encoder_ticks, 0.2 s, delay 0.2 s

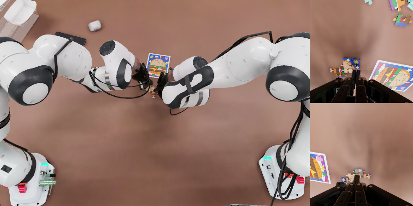R joints 32 32 27 -130 42 185 101, 340 -9 30, 10 42 -90, -99 1 -10, 0. L joints -35 33 -20 -122 -43 171 -99, 383 19 29, 0 -42 -91, 100 3 -1, 0. Camera -187 17 1302, 34 -1 -94, -3 -100 0
2412,2407,2359,572,2524,4147,3196,0,1652,2426,1819,661,1556,3991,925,0

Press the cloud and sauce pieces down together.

2408,2406,2361,571,2525,4147,3193,0,1652,2426,1820,661,1556,3990,925,0
